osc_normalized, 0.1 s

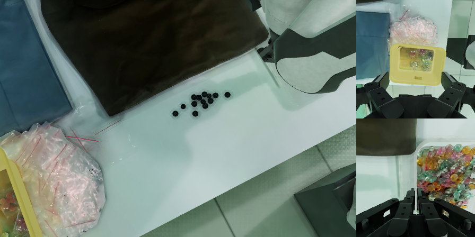R 319 -276 56, -15 -14 -98, 0 -99 14, 3. L 324 308 313, -1 -1 -100, -100 -2 1, 85. Camera 138 66 854, 21 -12 -97, -48 -88 0

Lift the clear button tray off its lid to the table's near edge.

[0.000, 0.002, 0.017, 0.000, 0.000, 0.000, 1.00, 0.000, 0.000, 0.000, 0.000, 0.000, 0.000, -1.00]
